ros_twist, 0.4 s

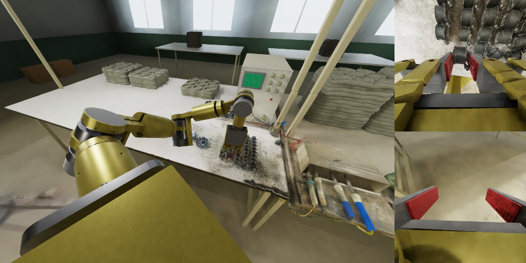R 576 -429 -282, 76 -1 -65, -2 -100 0, 83. L 480 293 73, -1 0 -100, 65 -76 -1, 26. Base. Head 50 40. Camera 37 45 651, 49 58 -64, 77 -64 1

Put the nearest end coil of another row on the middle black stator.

right_twist: {linear: {x: 0.000, y: 0.000, z: 0.000}, angular: {x: 0.00, y: 0.00, z: 0.00}}
right_gripper: {position: 0.083}
left_twist: {linear: {x: -0.001, y: -0.002, z: 0.027}, angular: {x: -0.01, y: -0.01, z: 0.00}}
left_gripper: {position: 0.000}
cmd_vel: {linear: {x: 0.000, y: 0.000}, angular: {z: 0.000}}
head: {pan: 0.00, tilt: 0.00}
